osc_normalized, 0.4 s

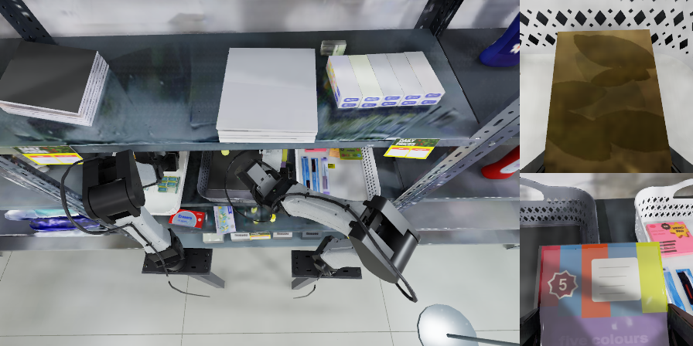R 283 -67 516, 84 -13 -53, -9 -99 9, 77. L 378 322 397, 73 0 -68, 1 -100 0, 52. Camera -125 -44 1241, 46 3 -89, 3 -100 -2

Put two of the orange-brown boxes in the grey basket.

[0.044, 0.260, -0.096, 0.031, 0.093, 0.022, 0.27, 0.000, 0.000, 0.000, 0.000, 0.000, 0.000, 0.78]
